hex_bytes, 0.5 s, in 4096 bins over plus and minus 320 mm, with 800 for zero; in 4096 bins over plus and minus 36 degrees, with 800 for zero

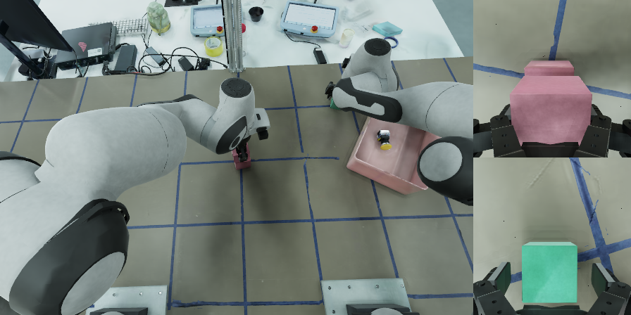R 392 833 629, 5 98 20, 96 1 -28, 76. L -22 762 370, -1 100 0, 22 0 -98, 54. Camera 876, -4 91 41, 100 4 0

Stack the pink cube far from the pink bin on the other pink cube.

7F17FE84C7F980780519380B80287C800800800D60
